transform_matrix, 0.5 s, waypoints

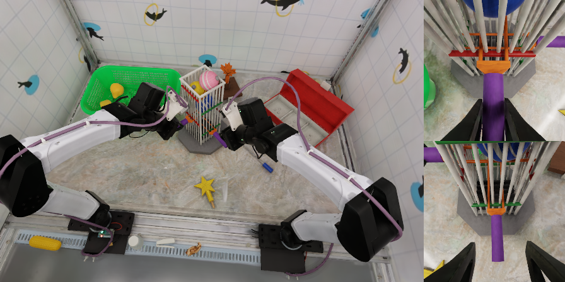R 286 -78 170, 51 47 -72, 68 -73 1, 45. L 306 87 158, 46 -47 -76, -71 -70 0, 18. Camera -156 -47 829, 52 2 -85, 8 -100 2
right matrix: 0.528 0.679 0.510 0.286 0.494 -0.734 0.466 -0.078 0.691 0.005 -0.723 0.170; gripper: 0.045
left matrix: 0.527 -0.715 0.459 0.306 -0.541 -0.699 -0.467 0.087 0.655 -0.002 -0.755 0.158; gripper: 0.018

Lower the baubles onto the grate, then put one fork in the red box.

right matrix: 0.534 0.694 0.483 0.305 0.511 -0.720 0.469 -0.061 0.673 -0.003 -0.739 0.095
left matrix: 0.527 -0.714 0.460 0.306 -0.540 -0.700 -0.468 0.087 0.656 -0.002 -0.755 0.157; gripper: 0.000
